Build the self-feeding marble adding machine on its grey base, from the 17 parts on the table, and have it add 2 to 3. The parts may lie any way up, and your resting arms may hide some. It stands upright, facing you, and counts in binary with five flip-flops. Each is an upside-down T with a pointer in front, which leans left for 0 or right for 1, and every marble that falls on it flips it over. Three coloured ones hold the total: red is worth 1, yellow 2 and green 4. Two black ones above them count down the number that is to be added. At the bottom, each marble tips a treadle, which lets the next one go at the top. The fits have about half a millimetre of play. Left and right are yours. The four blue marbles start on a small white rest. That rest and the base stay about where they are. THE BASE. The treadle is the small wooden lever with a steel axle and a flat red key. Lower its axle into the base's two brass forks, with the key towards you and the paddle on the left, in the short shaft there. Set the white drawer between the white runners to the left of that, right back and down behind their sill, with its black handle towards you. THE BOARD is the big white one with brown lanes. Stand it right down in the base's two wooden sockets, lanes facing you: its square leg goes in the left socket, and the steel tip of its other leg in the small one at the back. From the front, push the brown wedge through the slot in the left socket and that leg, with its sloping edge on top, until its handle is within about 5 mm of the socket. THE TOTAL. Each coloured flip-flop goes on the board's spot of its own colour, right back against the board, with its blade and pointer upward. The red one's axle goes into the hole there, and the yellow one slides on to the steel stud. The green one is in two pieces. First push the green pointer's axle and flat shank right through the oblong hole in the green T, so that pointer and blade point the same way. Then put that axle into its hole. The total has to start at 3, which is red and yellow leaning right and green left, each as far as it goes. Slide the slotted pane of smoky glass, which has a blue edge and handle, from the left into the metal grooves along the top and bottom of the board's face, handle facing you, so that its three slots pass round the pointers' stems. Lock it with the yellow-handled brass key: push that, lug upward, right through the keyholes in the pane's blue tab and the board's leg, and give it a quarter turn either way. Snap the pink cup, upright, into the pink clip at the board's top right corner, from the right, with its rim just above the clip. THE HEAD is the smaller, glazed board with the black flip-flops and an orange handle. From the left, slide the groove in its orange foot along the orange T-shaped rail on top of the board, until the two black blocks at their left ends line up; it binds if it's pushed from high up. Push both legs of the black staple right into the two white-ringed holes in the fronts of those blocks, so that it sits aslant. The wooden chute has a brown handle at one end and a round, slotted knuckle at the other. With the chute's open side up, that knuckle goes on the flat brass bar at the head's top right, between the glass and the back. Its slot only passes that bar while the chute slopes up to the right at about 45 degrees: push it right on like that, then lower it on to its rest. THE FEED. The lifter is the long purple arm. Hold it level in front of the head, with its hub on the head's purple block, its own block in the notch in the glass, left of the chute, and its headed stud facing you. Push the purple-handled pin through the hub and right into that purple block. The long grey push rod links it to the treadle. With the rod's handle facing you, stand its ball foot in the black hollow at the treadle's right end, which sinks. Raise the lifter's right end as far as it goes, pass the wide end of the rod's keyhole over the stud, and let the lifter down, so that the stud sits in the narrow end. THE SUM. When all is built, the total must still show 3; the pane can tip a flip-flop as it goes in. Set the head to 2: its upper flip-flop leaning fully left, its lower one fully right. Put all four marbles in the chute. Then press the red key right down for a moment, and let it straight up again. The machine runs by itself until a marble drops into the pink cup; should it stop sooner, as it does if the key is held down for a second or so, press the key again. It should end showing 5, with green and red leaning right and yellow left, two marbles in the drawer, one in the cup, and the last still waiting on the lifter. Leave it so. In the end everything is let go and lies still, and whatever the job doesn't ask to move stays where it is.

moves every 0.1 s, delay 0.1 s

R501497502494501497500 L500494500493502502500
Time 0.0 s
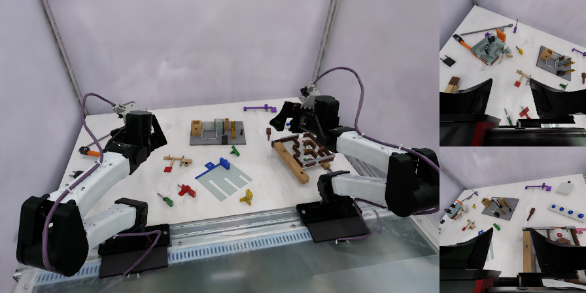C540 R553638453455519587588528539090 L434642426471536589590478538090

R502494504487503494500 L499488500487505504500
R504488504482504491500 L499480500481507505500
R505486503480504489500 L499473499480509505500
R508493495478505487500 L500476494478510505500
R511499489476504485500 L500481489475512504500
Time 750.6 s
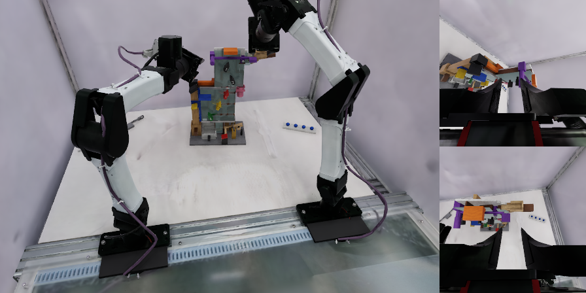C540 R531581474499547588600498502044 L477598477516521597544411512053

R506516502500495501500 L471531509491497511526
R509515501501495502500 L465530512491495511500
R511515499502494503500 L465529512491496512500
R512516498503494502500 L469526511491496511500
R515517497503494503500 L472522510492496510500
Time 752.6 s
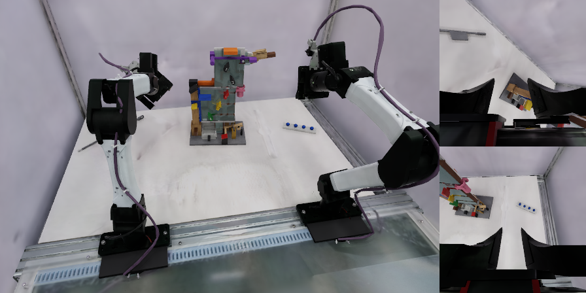C540 R568613456487545588599499515044 L436635490481554582565444552079

R501517501501493501500 L465518512493494511500
R500515502501494501500 L470513509494494509500
R496509504501494501500 L470516507493494510500
R492505507501494500500 L469516507493494510500
R492505508501495500500 L464518511493494512500
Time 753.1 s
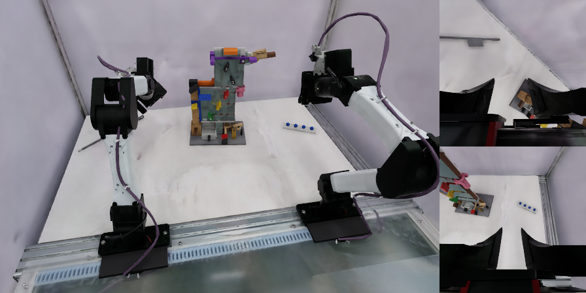C540 R570616454484544588598499518044 L427644493472559576567456559079

R493506508500496500500 L469514508494494509500
R494506508500496500500 L468517507493494510500
R495506507500497500500 L469516508493494510500
R496505505 L464518511492494512500
R498502503 L470514507494494510500
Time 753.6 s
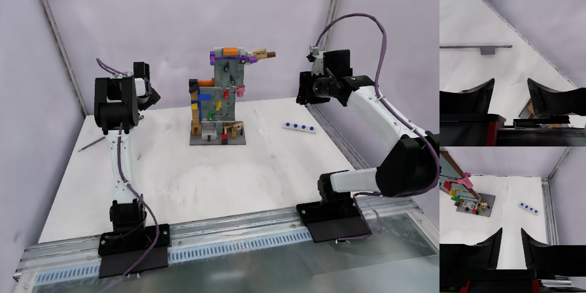C540 R569617456481544588598499522044 L415654497462562568568469566079

L468517504492494510500
L468517504492493511500
L464518509492493512500
L470515506493494510500
L472516502492494509500
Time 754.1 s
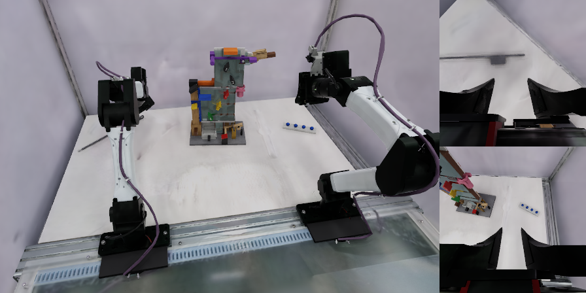C540 R568617456480543588598499522044 L404663500452564560567482572079

L475511500493495508500
L476507503495495508500
L477507502495495508500
L480507500495495507500
L483505500496496506500
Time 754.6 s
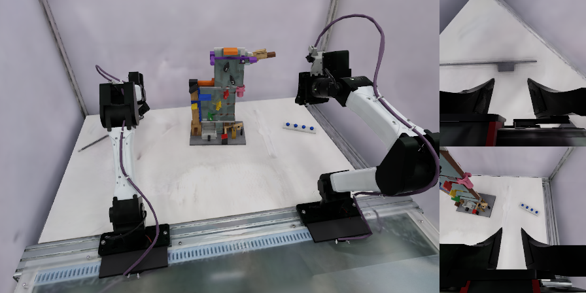C540 R568617456480543588598499522044 L397669501446565554565491575079

L487502499497496505500
L487499501498496505500
L487498502498496505500
L487498504499496505500
L487500503499496505500
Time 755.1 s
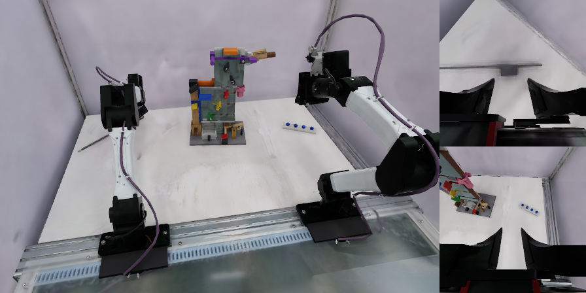C540 R568617456480543588598499522044 L395671503444564552565495576079

L488500501498496504500
L490497500499497504500
L492495500499497503500
L493494499500497503500
L494494499500497503500
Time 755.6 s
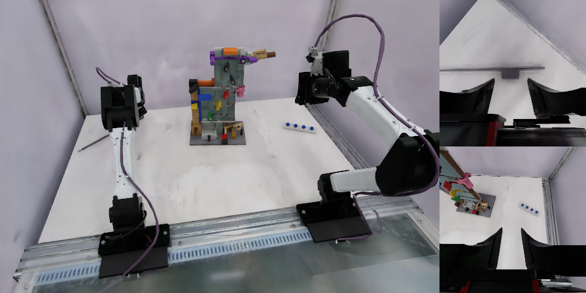C540 R568617456480543588598499522044 L393673503443564551564496577079

L494494499500497503500
L495494500500497502500
L496496500
L498499499
L500504498
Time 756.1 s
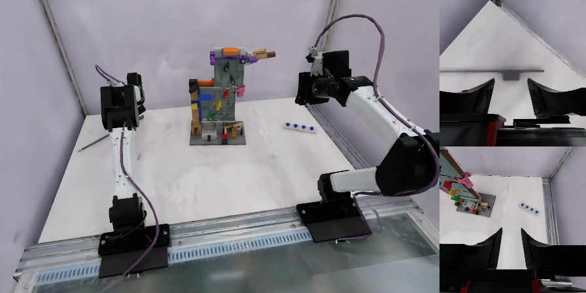C540 R568617456480543588598499522044 L392670504439562550562497578079

L501505498
L501504499
L501502500
hold
hold
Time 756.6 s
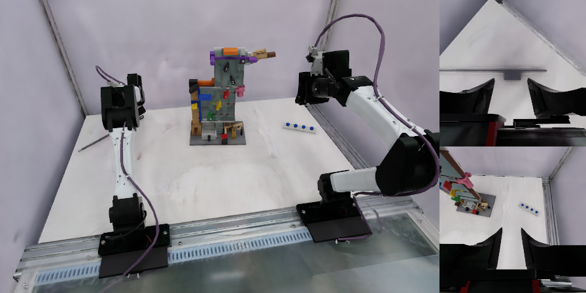C540 R568617456480543588598499522044 L392671503439563549562499578079

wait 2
L501507502502501500500
L501513503503501501500
L501515503503501501500
L500519502
L500518503
L499517503
L499516501
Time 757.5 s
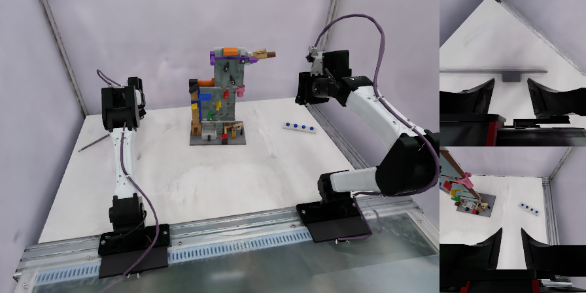C540 R568617456480543588598499522044 L391675504439561551562497578079

L499516500
L499515500
L499514500
L500514499
L500514499
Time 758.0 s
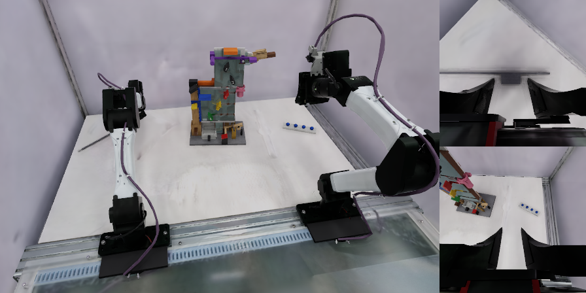C540 R568617456480543588598499522044 L391678505439561551562497578079

L500511499
L500510498
L501509498
L501509498
L501508498
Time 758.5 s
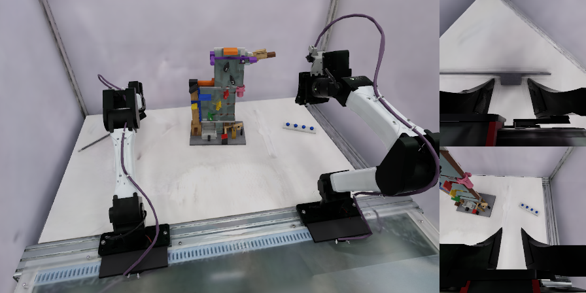C540 R568617456480543588598499522044 L391679505439560551562496579079

L501508498
L501508498
L501506498
L501503500
hold
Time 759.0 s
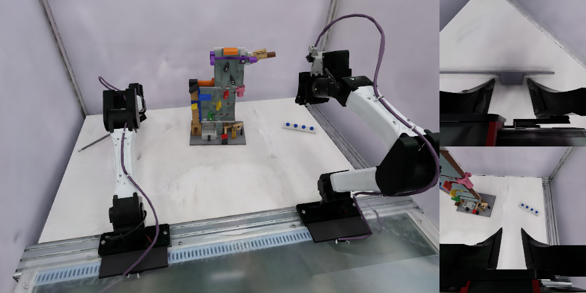C540 R568617456480543588598499522044 L391681504439561551562497578079

hold
L501499501500500499460
L501499501500500499460
L500499500500500500460
L500499500500500500460
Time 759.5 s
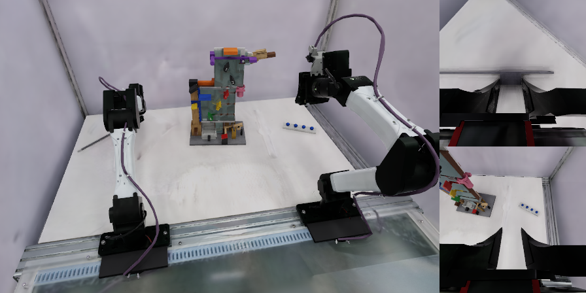C540 R568617456480543588598499522044 L391681504439561551563497578049

L500499500500500500460
L500499500500500500460
R488501500500496504500 L501484502502500499490
R475502499501492507500 L501469503503500499490
R465502499501489509500 L502455505505501499490
R453502499502485512489 L508447501505501497490
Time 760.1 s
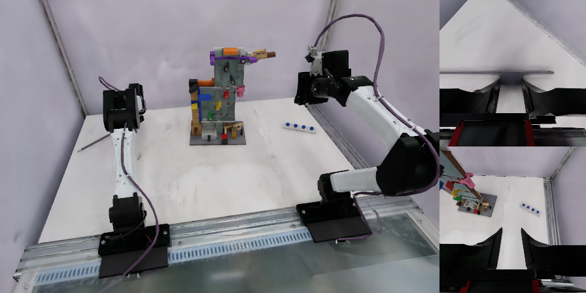C540 R566617456478543588597501524044 L391681504440562551563498578049

R449503499502484514489 L513440497506502495490
R453504499501486513492 L515438496506502494490
R454501497501486513500 L524437491507503491490
R455498497502486513500 L532444484506505488490
R453498495503485514500 L538452477504506485490
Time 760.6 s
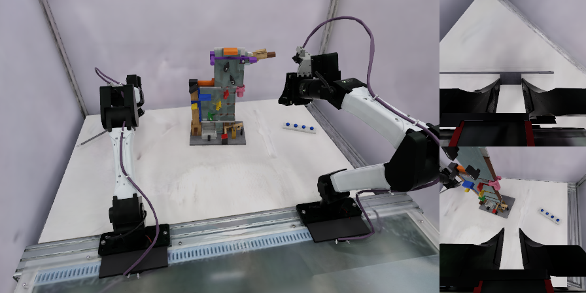C540 R549616454456537582590513542033 L395669502446565553565492576049

R465500497502489511500 L531464480502505488490
R464500496502488511500 L533464481502505487490
R461497495502488511500 L536464480503506486490
R455497493503486512500 L539462474502506484490
R452498492502484513500 L541454472503507483490
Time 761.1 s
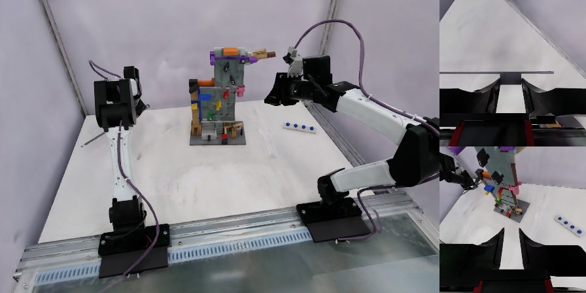C540 R537615452443531576582521553033 L403663495458572555567484572049

R453497492502484514500 L542449474505507483490
R454496493503485514500 L542452474504507483490
R452494491503484515500 L543456472503507482490
R452493489503484515500 L544460471502507482490
R454492489503484515500 L543462469501507482490
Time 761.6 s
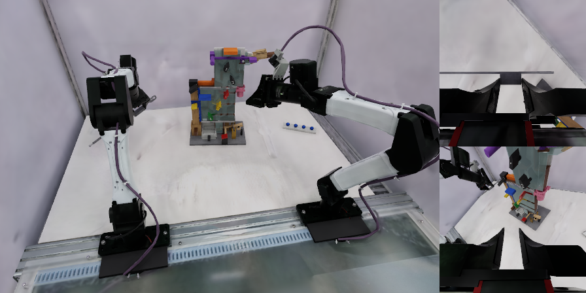C540 R520615450425521563566531568033 L415648487478577560568467566049

R454490489504484515500 L544461468501507481490
R454489488504483515500 L544459469502507481490
R455488488504483515500 L544459468502508481490
R462487488504485513500 L543458469502508482490
R469485489505488512500 L542456470503508482490
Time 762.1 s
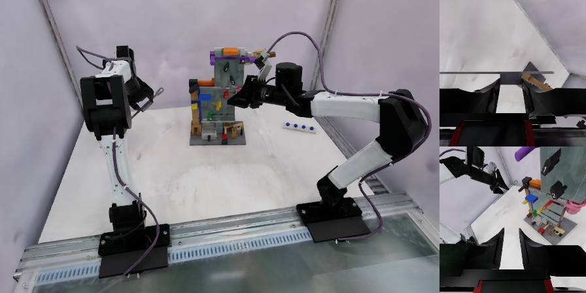C540 R504614447414509550549538578033 L426636478498578562565454560049

R474481489505489512500 L542455471503508482490
R481481491505492510500 L535461477503506486490
R481481492505492510500 L535459477504506486490
R480480492505492510500 L536455476505507485490
R477478491505491510500 L539449474506507484490
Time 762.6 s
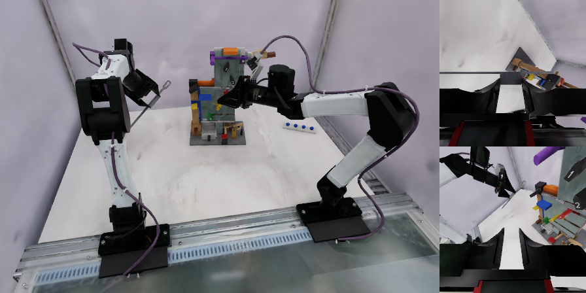C540 R498612446410502543540539583033 L435629472512577562561445557049

R481480492504492509500 L532453478506506487490
R475481490504490510500 L534452476505507486490
R469483488504487512500 L536453475505507484490
R461485486504484513500 L539453471504508483490
R460488484504483513500 L542450467504509482490
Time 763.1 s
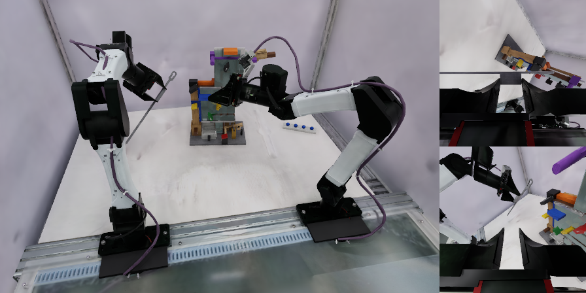C540 R489609445406493535529540587033 L444618466527573563555435552049

R462485483505484514500 L543448465504509481490
R464482481506484515500 L542448466504509481490
R471482483506487514500 L543450465503509480490
R478485486506489512500 L543452464502509480490
R486488488505492510500 L541456465502509481490
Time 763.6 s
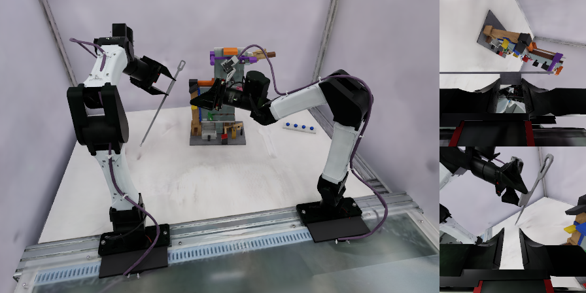C540 R474611442403482518509541591033 L457605457547564561544423546049

R492487490504494508500 L537459468503508482490
R496488491503495506500 L532463472503508484490
R498489492503496505500 L527468476503507486490
R498490493502497504500 L524473481503506488490
R498493494502498503500 L521477484503505490490
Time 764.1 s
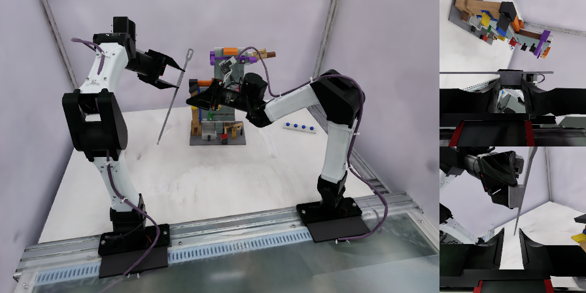C540 R473609441404477515504539592033 L465596450558555559536417543049

R498495494501498502500 L517481486503505492490
R498497495 L514481486503504493490
R499498496 L513481486503504493490
L514481486503504493490
L515480485503504493490
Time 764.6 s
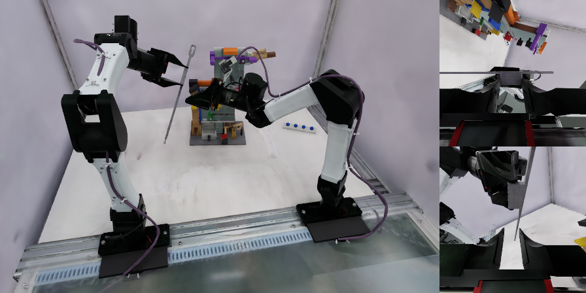C540 R472607439404475512502538592033 L468593449563552558531415542049

L515480484503504493490
L513482485503504494490
L510485487503504495490
L509487488503504496490
L508488489503503497490
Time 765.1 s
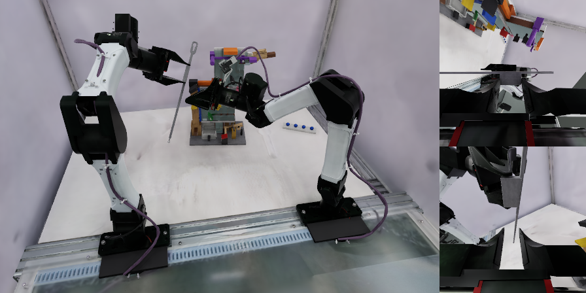C540 R472607439404474512502538592033 L470591448565549558528414542049

L508489489503503497490
L508489489503503497490
L507489490503503497490
L505492494502502498490
L502496498
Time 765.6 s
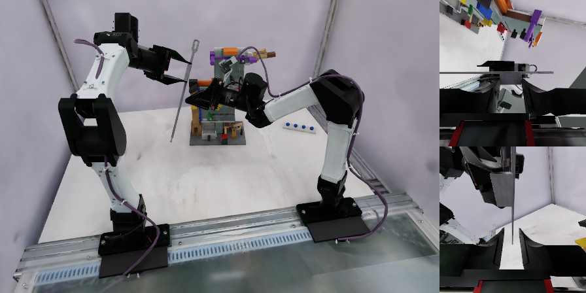C540 R472607439404474512502538592033 L472588445567546558527412539049

hold
L500502502
L499503502
L499503502
L499503502
L499502502
L499502502
L499502502
L499502502
L500502502
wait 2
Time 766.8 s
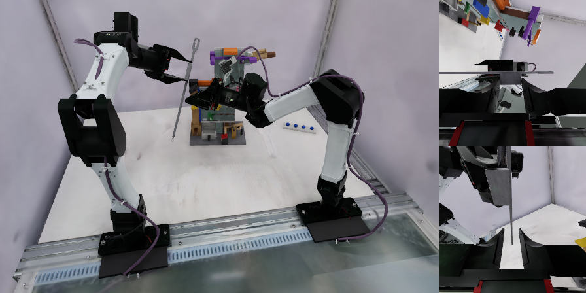C540 R472607439404474512502538592033 L472588445568546557527412539049

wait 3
R497501500
R494501500
R491502500
R489502501
R491501503
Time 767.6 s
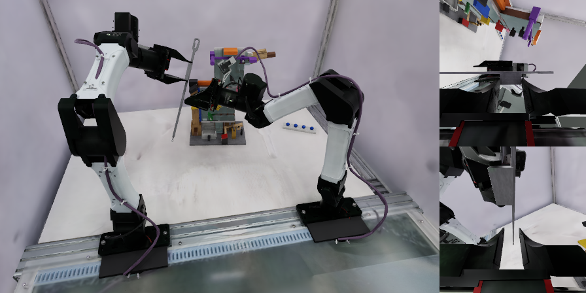C540 R471608438404475511501538592033 L472588445568546557527412539049

R494500505
R497498505
R497498506
R498498506
R497498506
R498499505
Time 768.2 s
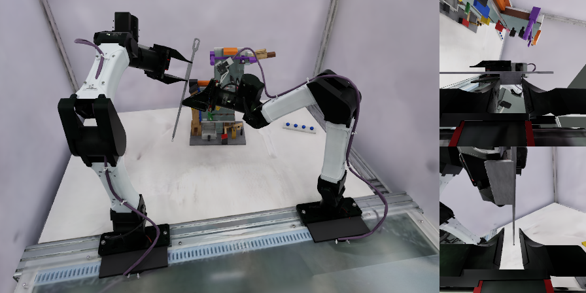C540 R470608438404475510500539592033 L472588445568546557527412539049

R499500504
R500500503
hold
R497500501
R495500501
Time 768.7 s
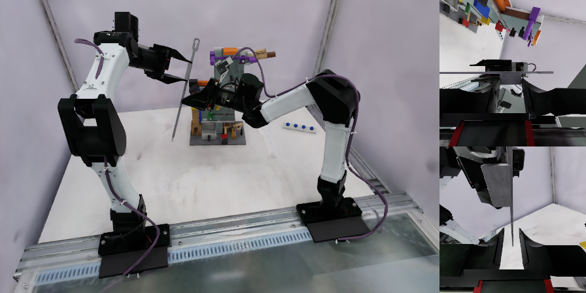C540 R469608439404475512501539592033 L472588445568546557527412539049

R493500500
R492500499
R494500499
R497500500
hold
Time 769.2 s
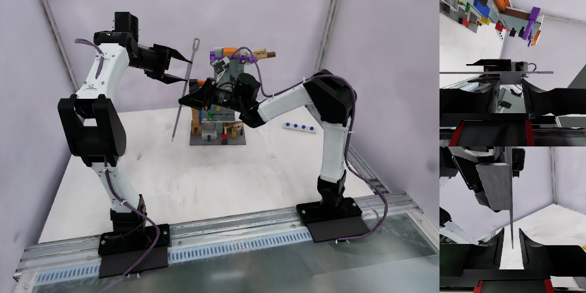C540 R467608439404475512501539592033 L472588445568546557527412539049

hold
R496500500
R493500500
R492500500
R491501499
R492501499
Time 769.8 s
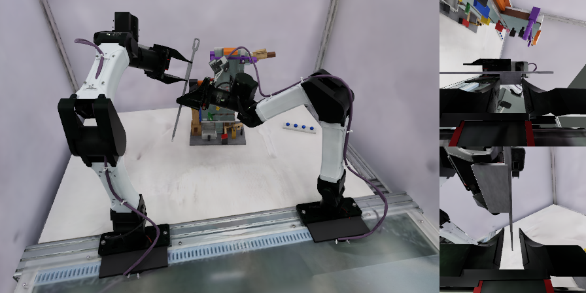C540 R465608439404475512501539592033 L472588445568546557527412539049

R493500500
R494500500
R494500500
R496500499
R497500499
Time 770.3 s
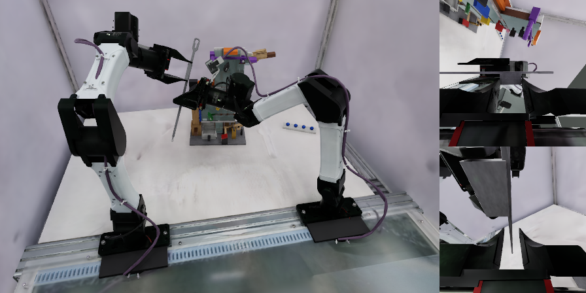C540 R462608439404475512502539592033 L472588445568546557527412539049

hold
hold
R500500499500500500467
R500500499500500500467
R500500499500500500480
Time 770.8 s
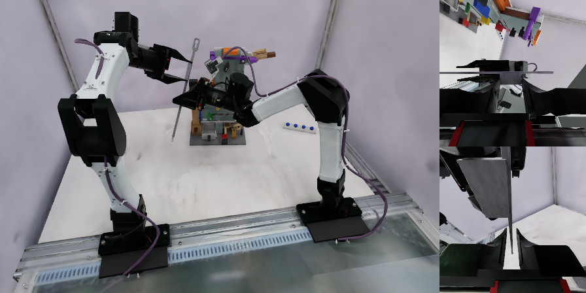C540 R462608439404475512502539592012 L472588445568546557527412539049

hold
hold
hold
L500500499500500500529
L500500499500500500529
L500500499500500500528
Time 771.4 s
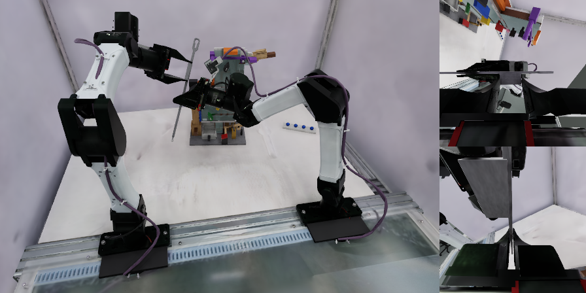C540 R462608439404475512502539592004 L472588445568546557527412539062

hold
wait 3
L493497497
L487494495
L487493495
L485492495
